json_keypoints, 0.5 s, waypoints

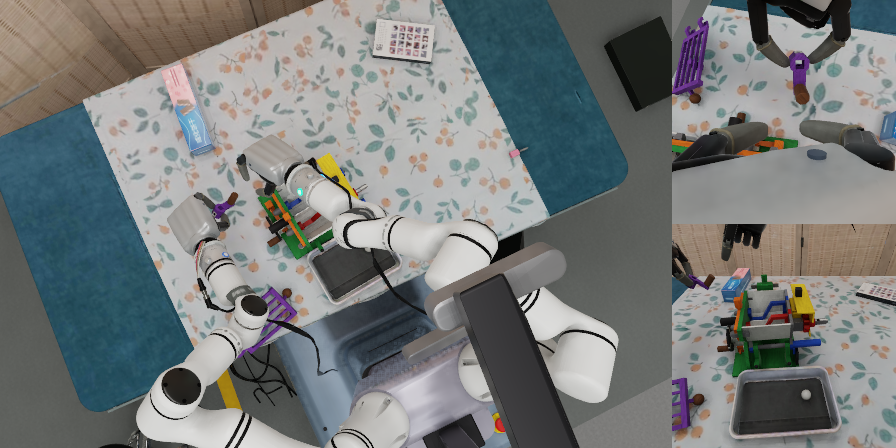R 513 135 220, -19 58 -79, 97 25 -6, 24, tips -11 73 129, -10 122 136, -17 87 81, -34 86 77, -53 91 74. L 505 227 167, 12 -41 -91, 94 34 -3, 21, tips -5 72 133, -4 118 140, 7 85 85, 25 87 81, 44 93 78. Camera 255 77 1385, 10 -5 -99, -44 -90 0
{"right": {"points": [536.5, 65.3, 314.6, 491.9, 129.6, 220.9, 534.8, 140.5, 218.4], "thumb": [-10.9, 73.1, 129.5], "index": [-9.6, 121.7, 136.2], "middle": [-16.5, 86.5, 81.5], "ring": [-34.5, 86.2, 76.8], "little": [-53.4, 91.1, 73.5]}, "left": {"points": [491.1, 275.8, 275.5, 524.3, 233.6, 166.3, 486.1, 220.0, 167.5], "thumb": [-5.3, 72.4, 133.1], "index": [-3.5, 117.9, 140.0], "middle": [7.2, 85.4, 85.1], "ring": [25.1, 86.7, 80.7], "little": [43.6, 92.7, 78.2]}}

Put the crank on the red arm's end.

{"right": {"points": [536.8, 64.9, 314.9, 489.1, 128.5, 221.5, 538.4, 141.0, 218.7], "thumb": [-10.9, 73.2, 129.4], "index": [-9.6, 121.5, 136.2], "middle": [-16.6, 86.5, 81.6]}, "left": {"points": [495.6, 221.4, 312.1, 511.6, 178.3, 200.7, 491.0, 173.2, 201.8], "thumb": [-5.3, 72.3, 133.2], "middle": [7.2, 85.4, 85.2], "little": [43.6, 92.7, 78.1]}}
